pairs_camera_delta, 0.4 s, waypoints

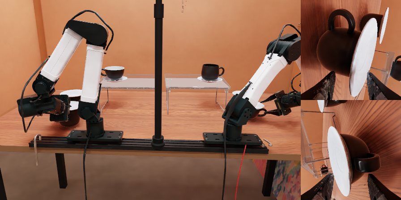R 528 32 1109, -61 25 76, 33 94 -4, 43. L -354 45 1011, -3 17 98, -3 -99 17, 46. Camera 443, 0 -95 -31

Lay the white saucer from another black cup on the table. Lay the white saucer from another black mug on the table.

R: position x=-11 y=+1 z=+2 rotation rx=-0.8 ry=-1.1 rz=+1.9 grip=+1 | L: position x=-3 y=-3 z=+0 rotation rx=+0.8 ry=-1.2 rz=-1.0 grip=+1
